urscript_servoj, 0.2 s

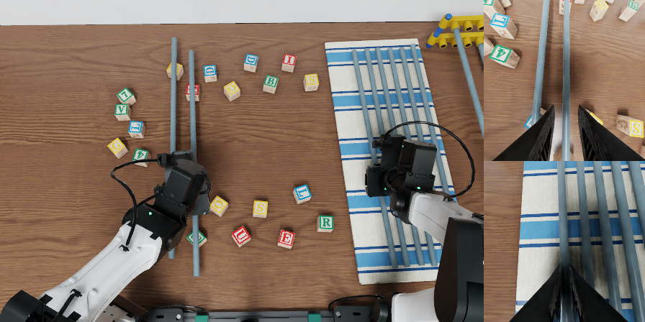R joints -8 93 31 5 -8 -9, 330 -282 24, 56 3 -83, 5 -100 -1, 12. L joints -29 74 31 -14 -12 -30, 280 140 79, 57 -7 -82, 5 -99 12, 31. Camera 17 31 925, 35 0 -94, -1 -100 0
servoj([-0.1412, 1.6186, 0.5344, 0.0845, -0.1325, -0.1607]) # right
rq_move(225) # right
servoj([-0.5132, 1.2913, 0.5450, -0.2435, -0.2134, -0.5235]) # left
rq_move(175) # left

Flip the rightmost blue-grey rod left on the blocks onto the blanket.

servoj([-0.1412, 1.6186, 0.5344, 0.0845, -0.1313, -0.1605]) # right
rq_move(255) # right
servoj([-0.5146, 1.2861, 0.5415, -0.2409, -0.2119, -0.5231]) # left
